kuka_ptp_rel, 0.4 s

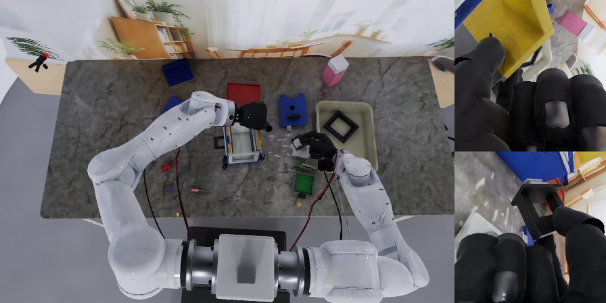R joints -91 -45 72 -88 42 17 11, 466 -218 115, 44 89 12, -47 11 88, 10, tips -2 -135 206, 2 -144 193, -25 -123 111, 3 -113 108, 6 -116 93. L joints 28 -59 -15 -82 82 -36 19, 481 -46 208, 2 -16 -99, 13 -98 16, 8, tips 25 146 191, 31 157 180, -4 137 98, 19 125 96, 23 129 78. Camera -14 32 1277, 34 2 -94, 4 -100 0

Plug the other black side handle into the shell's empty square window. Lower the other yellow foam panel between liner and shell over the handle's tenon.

R: PTP_REL {A1 -2.69, A2 -7.59, A3 2.99, A4 -3.90, A5 7.95, A6 7.11, A7 -9.00}
R: GRIP(0.0)
L: GRIP(0.0)
